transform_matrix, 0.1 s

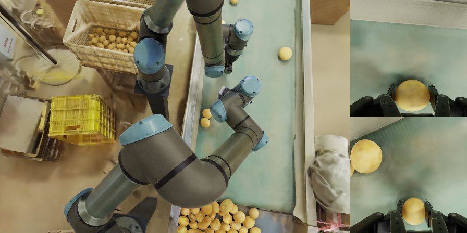R 379 261 488, 0 0 -100, 42 91 0, 36. L 339 498 477, 0 0 -100, -9 100 0, 54. Camera 162 -72 1526, -4 25 -97, 99 15 0
right matrix: -0.908 0.420 -0.001 0.379 0.420 0.908 0.003 0.261 0.002 0.002 -1.000 0.488; gripper: 0.036
left matrix: -0.996 -0.092 -0.003 0.339 -0.092 0.996 -0.002 0.498 0.003 -0.002 -1.000 0.477; gripper: 0.054

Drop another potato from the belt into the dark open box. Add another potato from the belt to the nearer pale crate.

right matrix: -0.908 0.420 -0.002 0.375 0.420 0.908 0.004 0.258 0.003 0.003 -1.000 0.515; gripper: 0.000
left matrix: -0.996 -0.092 0.001 0.335 -0.092 0.996 -0.002 0.502 -0.001 -0.002 -1.000 0.505; gripper: 0.013
